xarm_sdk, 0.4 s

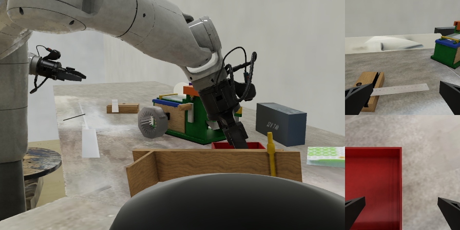R 466 -400 64, 39 -15 -91, -36 -93 0, 89. L 258 418 158, 90 -34 -26, -35 -94 1, 90. Camera 49 -1060 294, 37 91 -19, 93 -37 0
right.set_servo_cartesian([466.1, -399.5, 64.4, 179.8, -24.5, -21.2])
right.set_gripper_position(843)
left.set_servo_cartesian([258.3, 418.4, 158.1, 178.8, -74.7, -19.5])
left.set_gripper_position(850)

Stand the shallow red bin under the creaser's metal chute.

right.set_servo_cartesian([468.1, -400.1, 59.2, 179.8, -24.5, -21.2])
right.set_gripper_position(468)
